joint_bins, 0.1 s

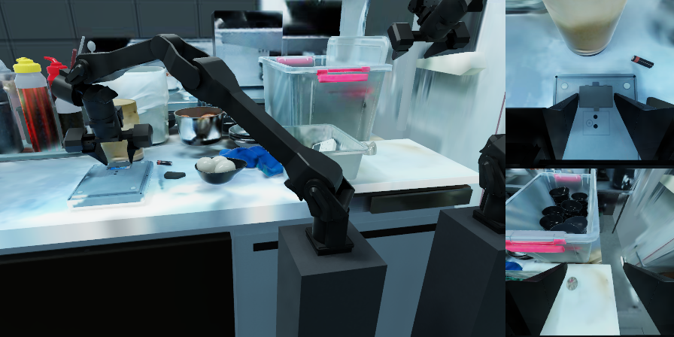R joints 0 70 74 -44 1 -1, 354 -173 281, 76 -1 -65, 0 -100 2, 86. L joints 55 143 130 -63 20 52, 356 575 50, 40 -1 -92, 0 -100 1, 52. Camera -449 378 335, 91 -16 -38, -17 -98 -1

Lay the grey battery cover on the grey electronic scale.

128 128 128 128 128 128 255 128 128 127 129 128 128 140
